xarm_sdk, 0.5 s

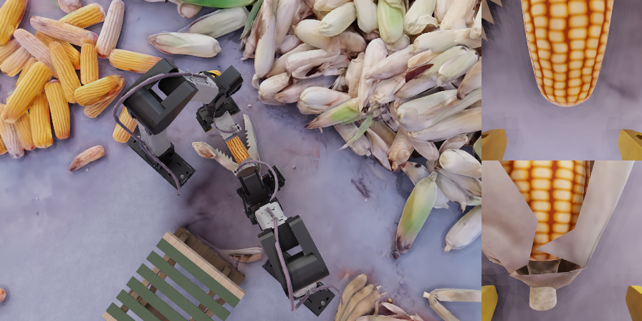R 153 6 31, 34 25 -91, 93 -26 27, 87. L 212 228 39, -6 -18 -98, -96 28 1, 72. Camera 78 4 1186, 7 8 -99, 66 -75 -1
right.set_servo_cartesian([152.6, 5.8, 30.9, 163.3, -18.8, 80.0])
right.set_gripper_position(786)
left.set_servo_cartesian([212.4, 227.8, 38.7, 179.4, -11.1, -106.1])
left.set_gripper_position(650)

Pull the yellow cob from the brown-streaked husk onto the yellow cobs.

right.set_servo_cartesian([148.5, 12.0, 34.4, 174.1, -14.4, 75.2])
right.set_gripper_position(850)
left.set_servo_cartesian([211.1, 222.5, 35.9, 179.8, -29.2, -105.5])
left.set_gripper_position(602)
